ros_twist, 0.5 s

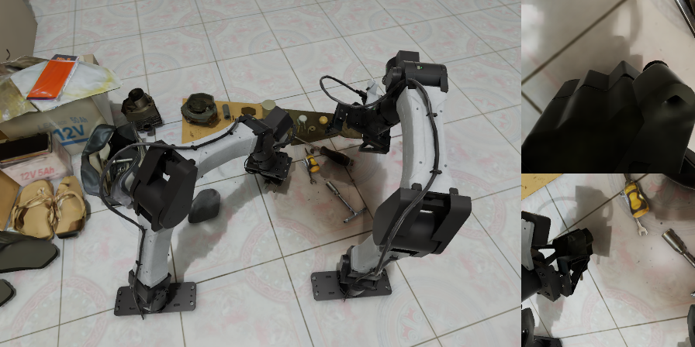R 283 -244 259, 26 37 -89, -24 -87 -43, 98. L 315 -74 79, 15 -22 -96, -42 -90 14, 72. Camera -165 -9 835, 53 -3 -84, -7 -100 -1

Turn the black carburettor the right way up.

right_twist: {linear: {x: 0.031, y: 0.112, z: -0.077}, angular: {x: 0.82, y: 0.44, z: -0.29}}
right_gripper: {position: 0.098}
left_twist: {linear: {x: 0.023, y: 0.078, z: 0.047}, angular: {x: -0.92, y: -0.56, z: -0.43}}
left_gripper: {position: 0.031}
